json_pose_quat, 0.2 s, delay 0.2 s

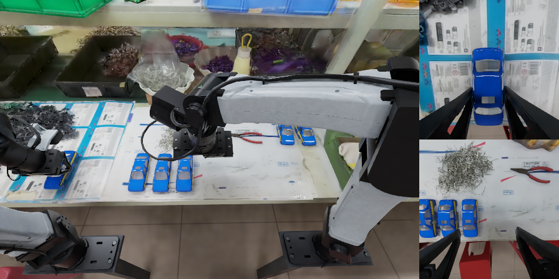R 219 -4 123, 35 -1 -94, 1 -100 1, 96. L 225 436 33, 32 -1 -95, 1 -100 1, 52. Camera -92 -7 552, 63 -3 -77, -2 -100 2
{"right": {"position": [0.219, -0.004, 0.123], "rotation": [0.004, 0.984, 0.008, 0.180], "gripper": 0.096}, "left": {"position": [0.225, 0.436, 0.033], "rotation": [0.005, 0.986, 0.004, 0.164], "gripper": 0.052}}

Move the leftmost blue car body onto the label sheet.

{"right": {"position": [0.219, -0.004, 0.124]}, "left": {"position": [0.226, 0.435, 0.028], "rotation": [0.011, 0.986, 0.003, 0.167], "gripper": 0.026}}
